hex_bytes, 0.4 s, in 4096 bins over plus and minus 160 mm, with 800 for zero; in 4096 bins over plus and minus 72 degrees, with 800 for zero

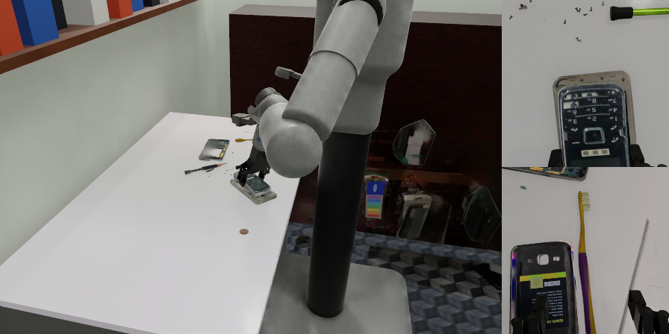R 95 552 1295, -70 70 -10, -13 1 99, 68. L 6 582 968, -19 94 29, 84 0 54, 54. Camera 616, 0 49 87, 100 -1 0

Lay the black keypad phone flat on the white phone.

8008008008008008000FF7EF7F383C7FD7F980473B
